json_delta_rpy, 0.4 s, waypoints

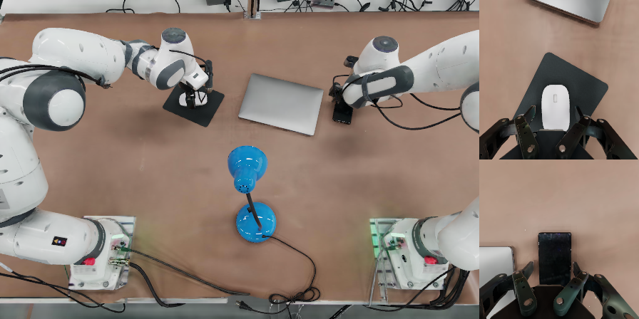R 525 -363 14, 1 0 -100, -28 -96 0, 84. L 552 243 17, 0 0 -100, -100 -6 0, 84. Camera -48 40 1036, 32 1 -95, 0 -100 -2

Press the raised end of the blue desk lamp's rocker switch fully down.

{"right": {"position": {"x": -18.5, "y": 13.8, "z": 33.0}, "rotation": {"roll": 2.1, "pitch": 2.1, "yaw": 6.8}}, "left": {"position": {"x": -1.5, "y": -1.2, "z": 30.3}, "rotation": {"roll": 0.3, "pitch": 0.1, "yaw": -0.1}, "grip": 1.00}}
